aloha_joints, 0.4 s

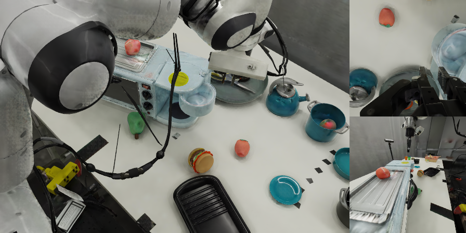R joints -8 15 4 -108 8 128 -38, 638 -14 277, 8 13 -99, -50 86 7, 23. Camera 29 -393 982, 45 44 -78, 70 -72 0
[-0.134, 0.264, 0.074, -1.882, 0.142, 2.234, -0.656, 0.26]

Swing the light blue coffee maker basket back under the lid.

[-0.282, 0.242, 0.152, -2.082, 0.484, 2.448, -1.323, 0.00]
